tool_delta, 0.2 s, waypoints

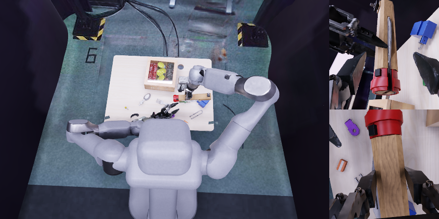R 146 1213 476, -11 99 -4, 0 4 100, 40. L 90 1215 408, 85 7 52, 14 92 -36, 64. Camera 1374, 0 95 30, 100 0 0

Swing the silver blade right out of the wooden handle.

R502493490496501503460 L512502510506507514501
